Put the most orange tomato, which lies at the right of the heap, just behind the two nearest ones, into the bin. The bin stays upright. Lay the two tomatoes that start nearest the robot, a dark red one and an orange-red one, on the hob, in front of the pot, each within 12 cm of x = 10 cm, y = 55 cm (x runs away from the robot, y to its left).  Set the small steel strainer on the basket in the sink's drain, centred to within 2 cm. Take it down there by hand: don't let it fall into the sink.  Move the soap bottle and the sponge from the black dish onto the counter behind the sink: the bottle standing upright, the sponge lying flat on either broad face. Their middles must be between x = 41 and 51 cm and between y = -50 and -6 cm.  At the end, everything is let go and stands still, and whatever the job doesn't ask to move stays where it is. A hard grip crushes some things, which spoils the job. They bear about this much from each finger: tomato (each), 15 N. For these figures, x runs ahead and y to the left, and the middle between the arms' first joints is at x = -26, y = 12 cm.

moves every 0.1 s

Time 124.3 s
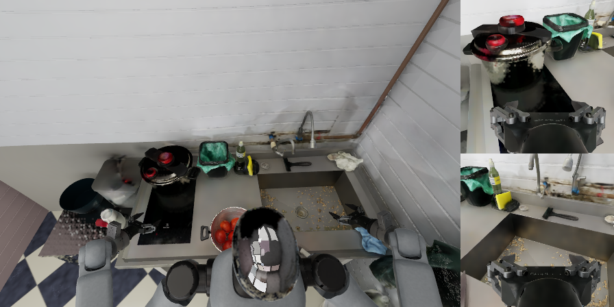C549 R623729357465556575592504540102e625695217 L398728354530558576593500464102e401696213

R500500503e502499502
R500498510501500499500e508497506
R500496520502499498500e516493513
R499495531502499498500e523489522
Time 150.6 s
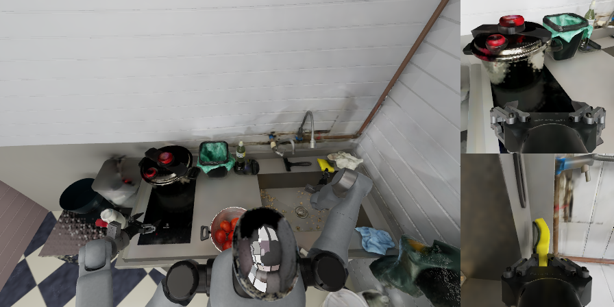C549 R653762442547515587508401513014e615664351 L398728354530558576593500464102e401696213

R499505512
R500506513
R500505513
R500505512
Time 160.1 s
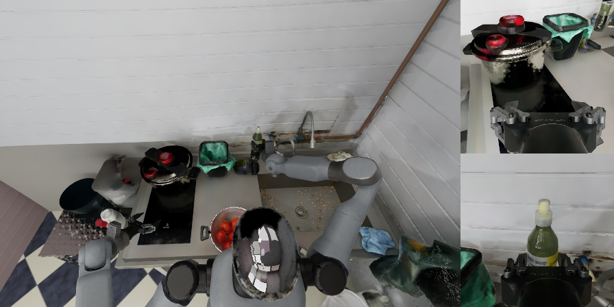C549 R539713462483534593599503517056e613641344 L398728354530558576593500464102e401696213

R576571507498508499490e522529499
R566567496496507498490e517524498
R522524498e507511499
R519520497
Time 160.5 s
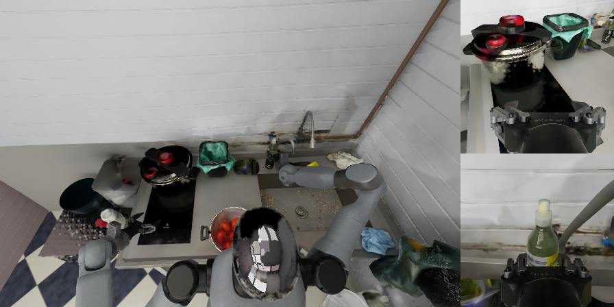C549 R561734462491537593600501509056e620650343 L398728354530558576593500464102e401696213

R500503500
hold
hold
hold
hold
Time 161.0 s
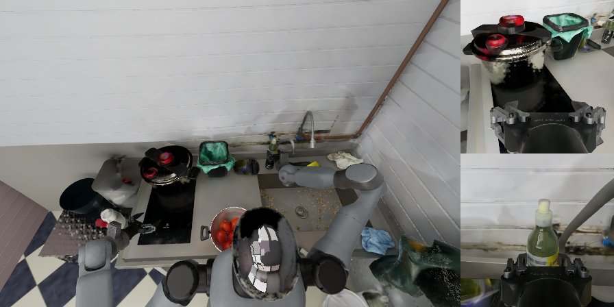C549 R561734462491537593600501509056e620650343 L398728354530558576593500464102e401696213

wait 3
R500502500
R500503500
R500504499
R500504500
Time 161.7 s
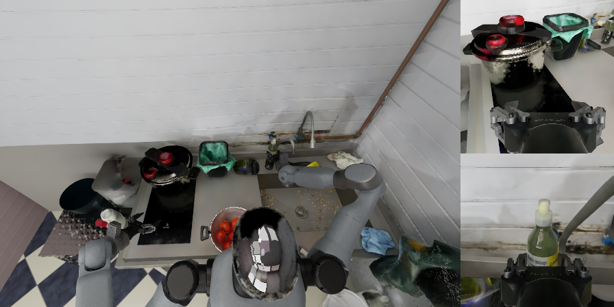C549 R561735462491537593600502509056e620651344 L398728354530558576593500464102e401696213

R500503500500500500514
R501501500500500500514
R501501500500500499523
R501503499500500499516
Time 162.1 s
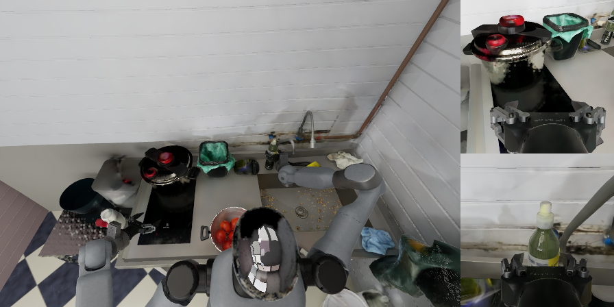C549 R560735462491536593600502509075e620651343 L398728354530558576593500464102e401696213

R502495488500500499510
R504489477
R501478464
R499473456
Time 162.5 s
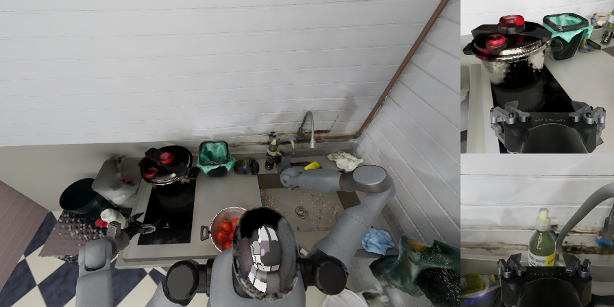C549 R561728452492536593600501508081e624646337 L398728354530558576593500464102e401696213

R493470453499498500500
R490470453
R495469453500494501500
R500469453500490501500
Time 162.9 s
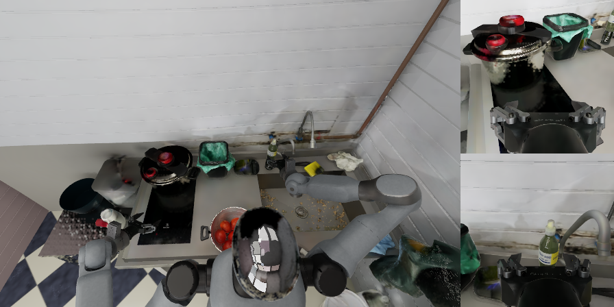C549 R559716434485536592599501515081e634641322 L398728354530558576593500464102e401696213

R508471457500490501500
R508471460500489500500
R507484477500494501500
R503493493
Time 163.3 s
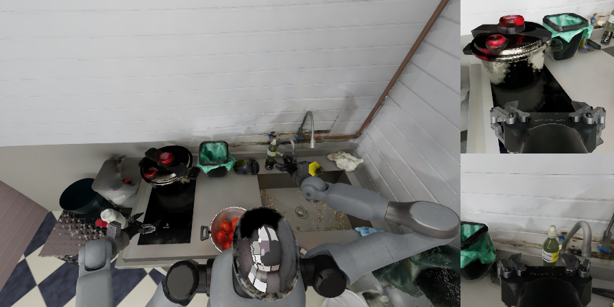C549 R561707422475536590596501526081e645645302 L398728354530558576593500464102e401696213

R500501498
R500502499
R500502499
R500502499
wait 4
R508508503498503501500e498498503
R530528512494512503500e495496511
R560554520488523505500e491495522
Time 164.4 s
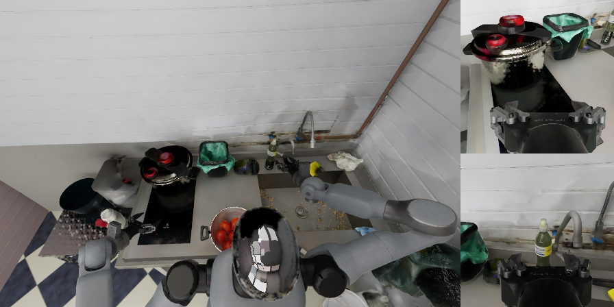C549 R569715425484541590599507514081e644645305 L398728354530558576593500464102e401696213

R586576518484531505500e487496530
R605587508484537502500e485497535
R611587492485539499500e483501538
R602576478486537496500e483504535
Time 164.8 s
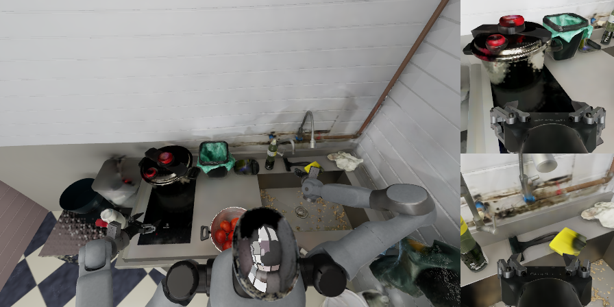C549 R610748424527560576591509460081e638644317 L398728354530558576593500464102e401696213

R583556474489530495500e486505529
R550532482494518496500e491504519
R522512493498507497500e496502508
R505502500
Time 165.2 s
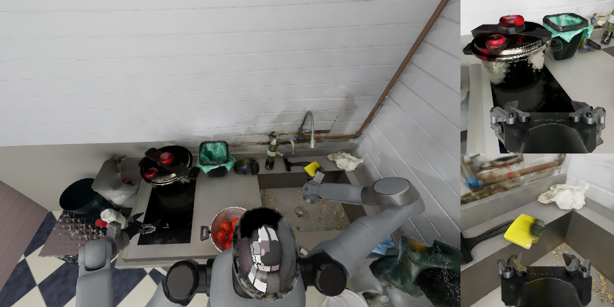C549 R627760418545564563581501441081e635646324 L398728354530558576593500464102e401696213

hold
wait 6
R497501505501503500500
R496503511501506499500
R494505514501506498500
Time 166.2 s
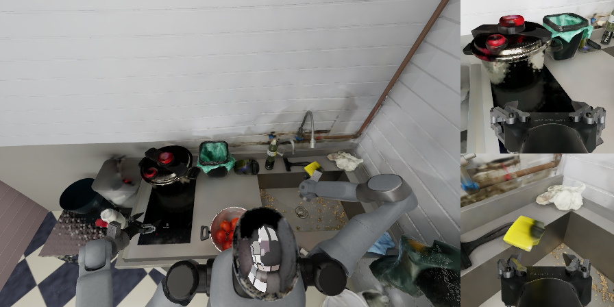C549 R627761421550562561577501436081e632647329 L398728354530558576593500464102e401696213

R495504512501505498500e494514516
R495504510501506499509e496517514
R495505511502507500509
R494505514502507499506
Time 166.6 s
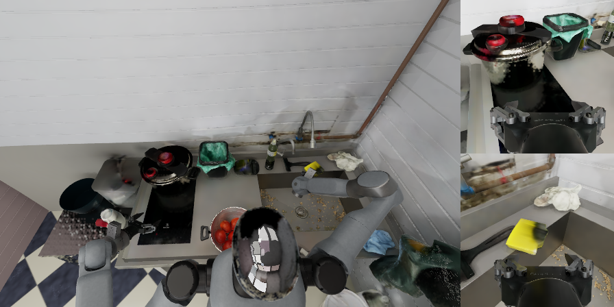C549 R625762425556560557571501429089e628653336 L398728354530558576593500464102e401696213

R495505514501507498500
R495505514502507498500e491521516
R495504514502507498505e494524514
R495507512501507499505
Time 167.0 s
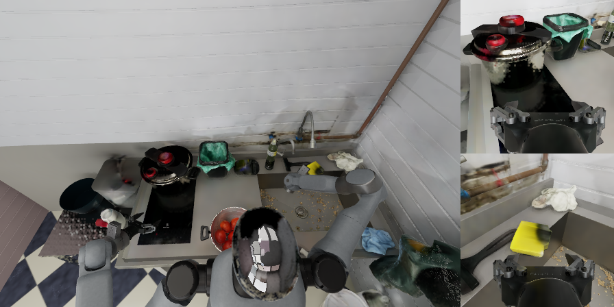C549 R623764431564557552563500422092e623659344 L398728354530558576593500464102e401696213

R494505514502507499500
R494505514502507499500
R495504514501507498500e485518515
R498505513501506498500e488520512
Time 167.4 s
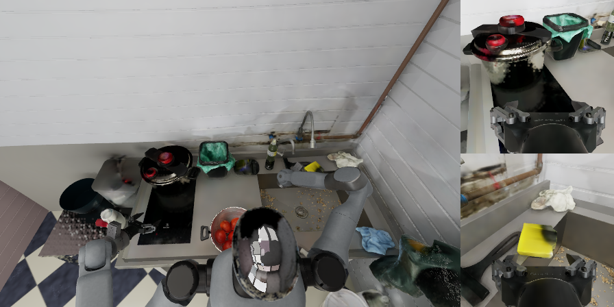C549 R621766436570554547555501416094e616665351 L398728354530558576593500464102e401696213

R500508513502506499500
R502508513502506499500
R501506511501505499500
R505505509500503499500
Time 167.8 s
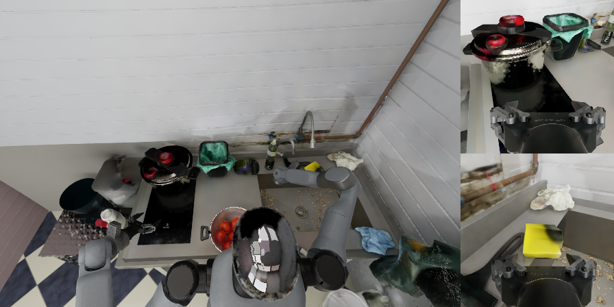C549 R622768441574552542549501413094e611670355 L398728354530558576593500464102e401696213

R509507507
R511508507
R507506504
R507505503e505508498
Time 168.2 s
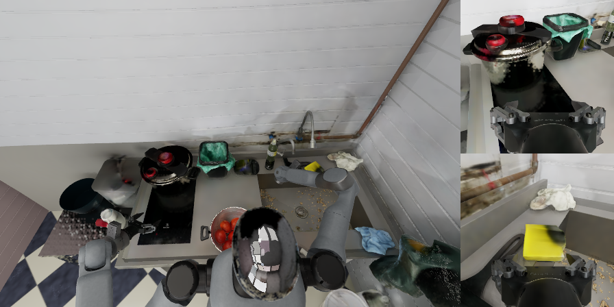C549 R625771443574552542549501413094e611673355 L398728354530558576593500464102e401696213

R508505504e505509497
R510507502
R507504503
R504502502501500500493
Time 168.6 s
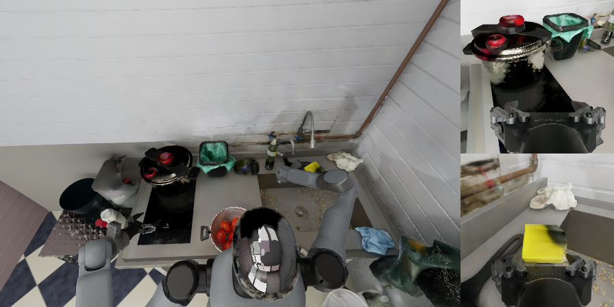C549 R627773444575552542548501412093e612676355 L398728354530558576593500464102e401696213

R502501501501500500493
R501501500500500500484
R501500500500500500488
R501500500500500501486
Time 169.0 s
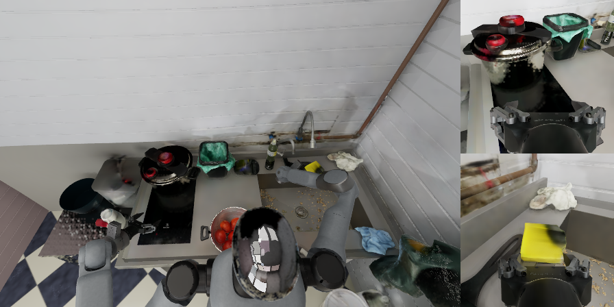C549 R627773444575552542548501412078e612676355 L398728354530558576593500464102e401696213

R501501500500500501491
R501501500500500500494
hold
R501495501
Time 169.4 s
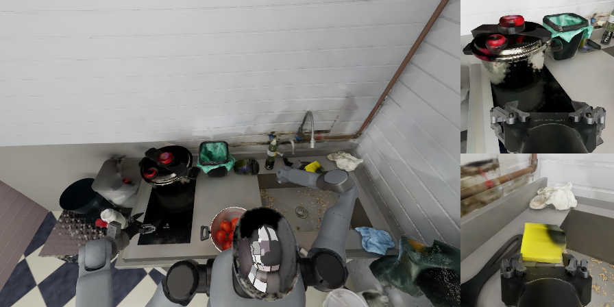C549 R628773445574552542548502412074e612675354 L398728354530558576593500464102e401696213

R502488501
R507482504500500500507
R512480505
R509487503
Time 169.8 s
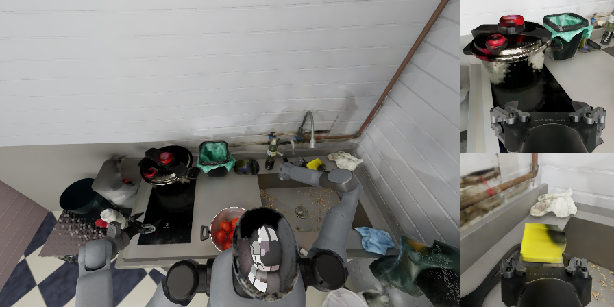C549 R630767446574552542548501413074e614672353 L398728354530558576593500464102e401696213

R504495501
hold
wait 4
R504500502500495500500
R508500503500490500500
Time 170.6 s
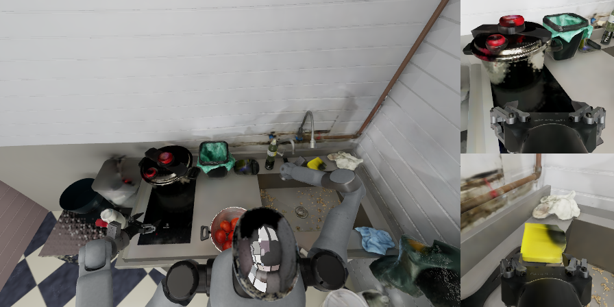C549 R631766447572552546553502415074e617671351 L398728354530558576593500464102e401696213

R514501501500488500500
R514501501500486500500
R512501500500489500500
R512500500499489500505
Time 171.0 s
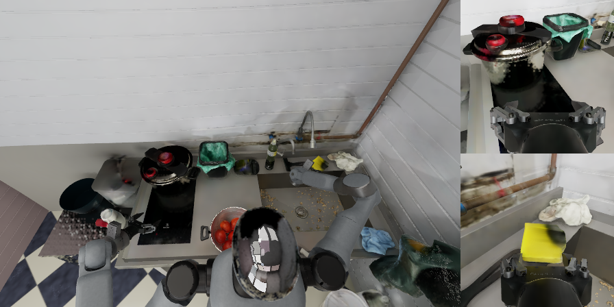C549 R636766448562552558568502426074e626669343 L398728354530558576593500464102e401696213

R511499503500486500500
R513499501500490500500
R513501500500489500500
R511499504500485500500
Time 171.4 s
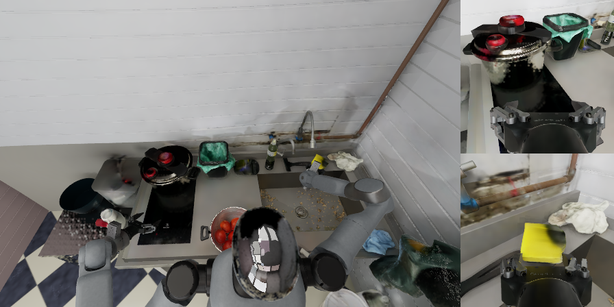C549 R640766450549552570581502441074e633668336 L398728354530558576593500464102e401696213

R515501499500490500500
R514500500500490500500
R511500503500486499500
R514499501500491499500
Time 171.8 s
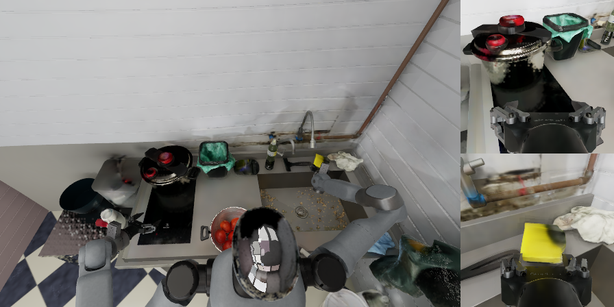C549 R645767450537552577590501456074e639667328 L398728354530558576593500464102e401696213

R511505500500496500500
R504509503501496500500
R506513500500497499500
R505513499
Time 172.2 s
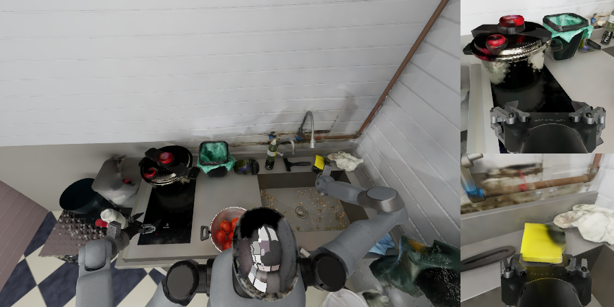C549 R647771450533552579592502461074e640669327 L398728354530558576593500464102e401696213

R503511501
R500508501500499500514
R499503500500499500510
R500500500500500500517
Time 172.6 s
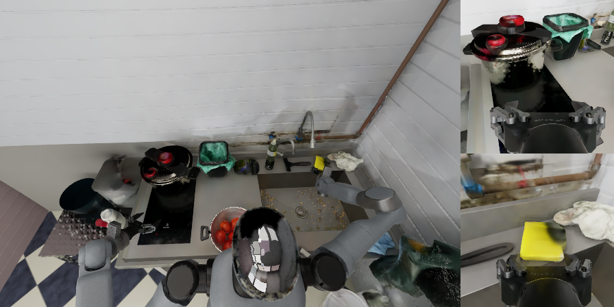C549 R647773450532552579592501462085e640670327 L398728354530558576593500464102e401696213

R501499500500500500510
R497493491500500500507
R492487482
R487476471
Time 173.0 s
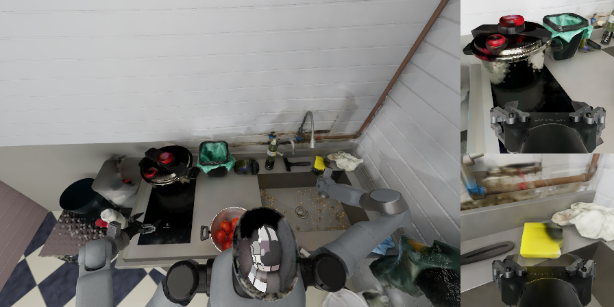C549 R646769445533552579592501461093e642668322 L398728354530558576593500464102e401696213

R485467465
R485464467
R485465471
R491479484
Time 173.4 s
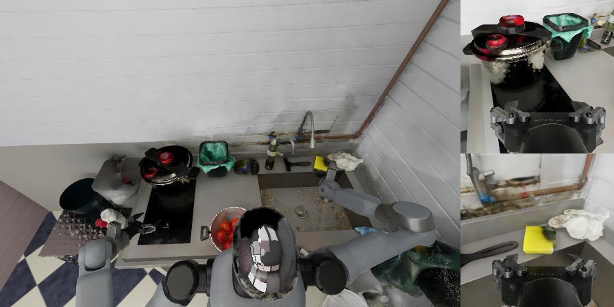C549 R641756433532552579592501461093e648664308 L398728354530558576593500464102e401696213

R495492495
R500500499
hold
hold
L503498499500504502495
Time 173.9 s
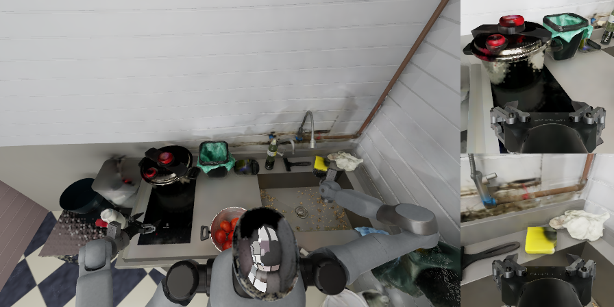C549 R640755432532552579592502462093e649664306 L398728354530558575593500463101e400695213

L505496499499508504495
L507494498499512506488e484467507
L508493498499515508491e483464509
L508494496498516508486
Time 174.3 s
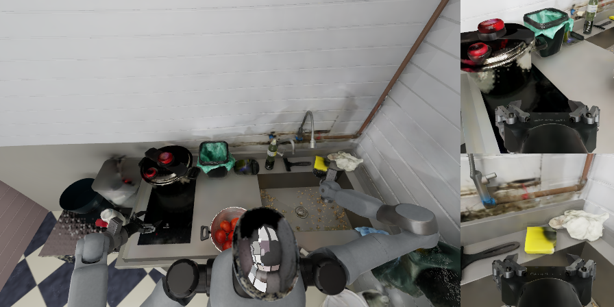C549 R640755432532552579592502461093e649664306 L402725352538563568584507446089e395686216

L508493497498516508490
L507493498498515508486
L508493499499514507491
L503496500500508504494
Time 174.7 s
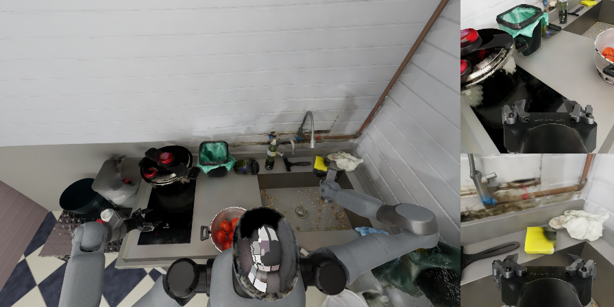C549 R640755432532552579592502461093e649664306 L406723351545568558570514430075e390681222

Le498504503
Le500505501
hold
hold
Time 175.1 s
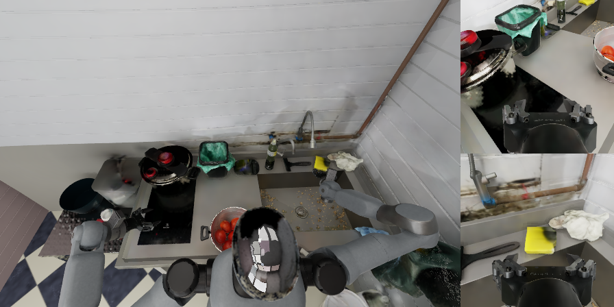C549 R640755432532552579592502461093e649664306 L405723351545568558569515429074e389682223

hold
L503501501e498500502
L511501505499503500500e494501508
L523501512499508500500e486501518
L535502516500512501500e480502527
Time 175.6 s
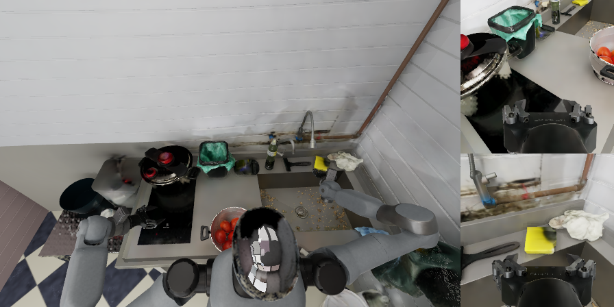C549 R640755432532552579592502461093e649664306 L411723355549569554564514424074e385682228

L544504518500515501500e478502535
L555504519499518502500e474500545
L562504518499521503500e473498554
L569504514500524504500e476497561
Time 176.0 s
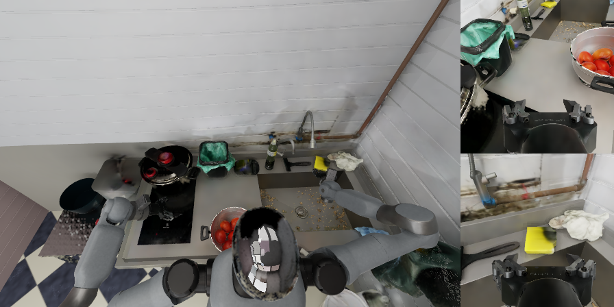C549 R640755432532552579592502461093e649664306 L434725362559571538541515410074e376682248

L573505508500525505500e479495567
L576506501499526506500e484492572
L576507493500527507500e490489577
L574508486500528508500e498486579
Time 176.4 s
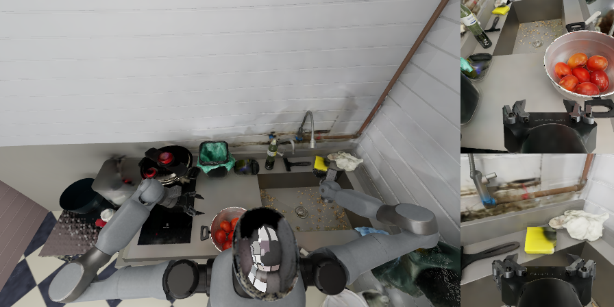C549 R640755432532552579592502461093e649664306 L464728362562577515503516401074e370678278

L570510478500528509500e505483580
L565512472501529510500e513479579
L557514467502528511500e521477575
L548515464502527512500e528476571
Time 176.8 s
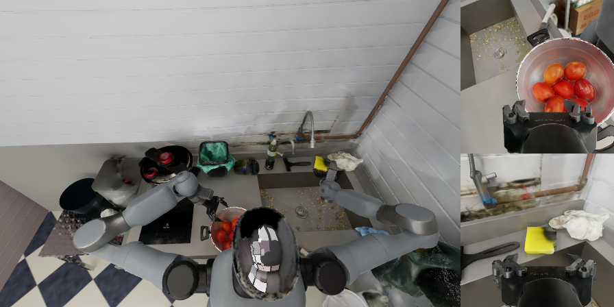C549 R640755432532552579592502461093e649664306 L489733351551586492462515409074e377670310

L540516462502526512500e533476565
L531516462502524511500e537476557
L523516463502522511500e538477549
L516516467503520510500e539478542
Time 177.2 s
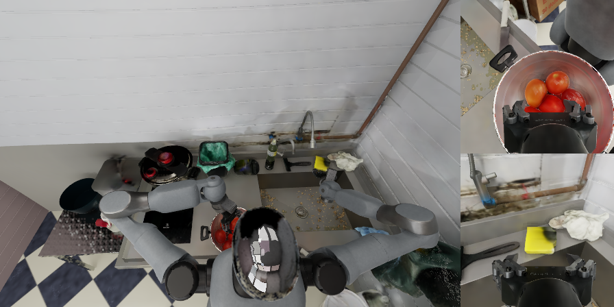C549 R640755432532552579592502461093e649664306 L501739336532593481432509427074e392660333

L511515470503518509500e538480535
L507513475502515508500e534483528
L503510480502512507500e529487521
L501508487502509505500e521490514
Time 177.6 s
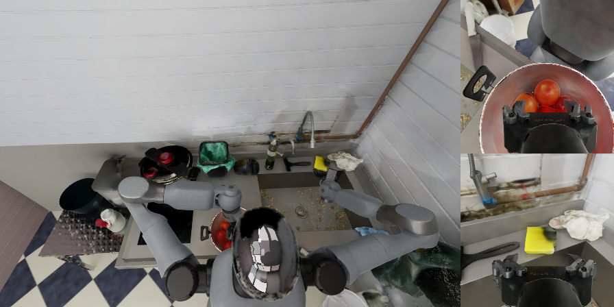C549 R640755432532552579592502461093e649664306 L504744327518596479418502442074e404654343

L500505491501505503500e513494508
L500502496e505498503
hold
hold
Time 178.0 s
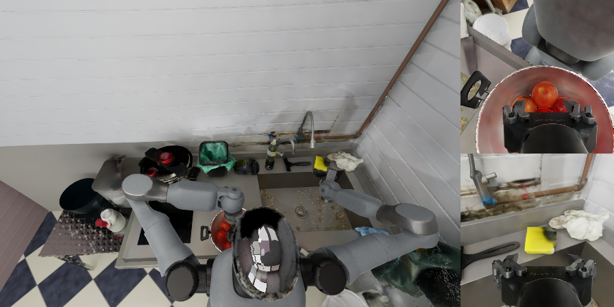C549 R640755432532552579592502461093e649664306 L504745325515597479417501445074e407653345

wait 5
L500505499
L500511498
L499515496
L499515496e507493502
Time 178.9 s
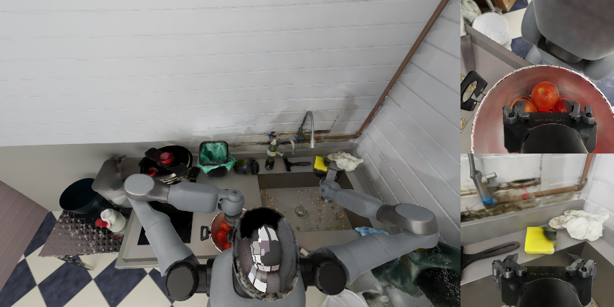C549 R640755432532552579592502461093e649664306 L505749325516597480417502445074e408654346

L500515496e508490502
L499511497
L500511496
L501514496
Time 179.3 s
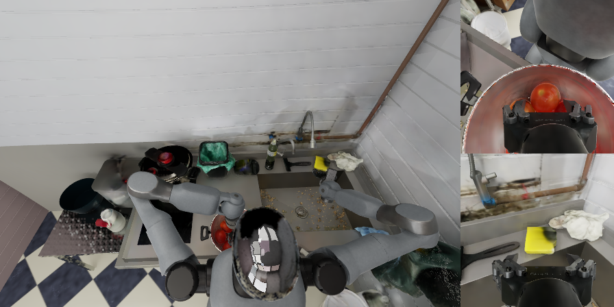C549 R640755432532552579592502461093e649664306 L505754324516597480417502445074e410652347

L500512496e508494503
L500512496499500500495e510491503
L500513497500500501495
L500509497499500501494
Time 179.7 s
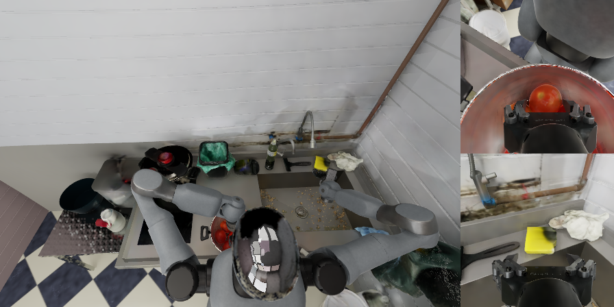C549 R640755432532552579592502461093e649664306 L505759323515597479417501445070e413651349

L500503498499500500494
L500501500500500500494e502495499
L500501500500500500494e502495499
L499500500500500500494
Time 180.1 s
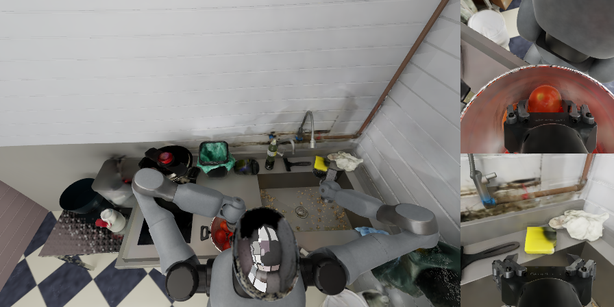C549 R640755432532552579592502461093e649664306 L505760322515597479417501445063e414650349

L500500500500500500494
L500500500500500500494
L500500500500500500495
L500500500500500500495
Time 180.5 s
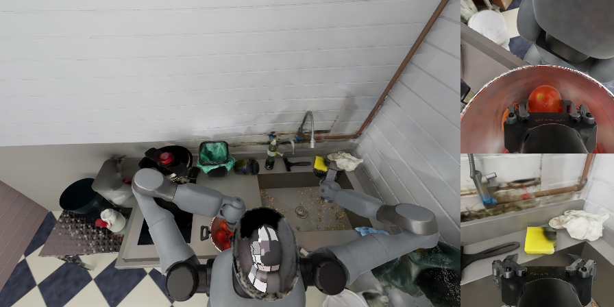C549 R640755432532552579592502461093e649664306 L505760322515597479417501445061e414650348

L499488502500500500507
L498475503
L495459507501495500500
L491450509500491500500e477468467
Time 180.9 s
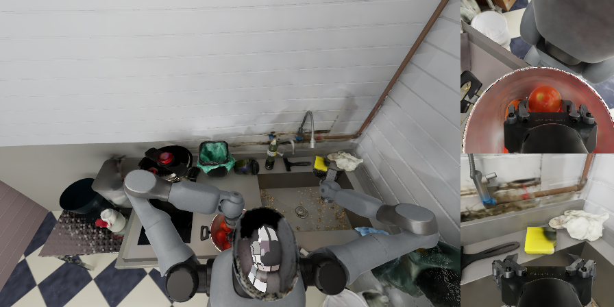C549 R640755432532552579592502461093e649664306 L503748323515597479419500441060e409644343

L487448512501488499500e472468459
L483449515502486499500
L475455518501486500500
L469461521501487500500
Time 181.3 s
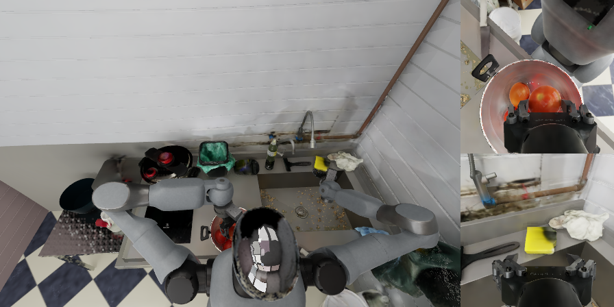C549 R640755432532552579592502461093e649664306 L495728329519597483431500427060e397636326

L467467522500488499500e472492452
L468472521500489499500e478491455
L481484514501493500500
L495495505
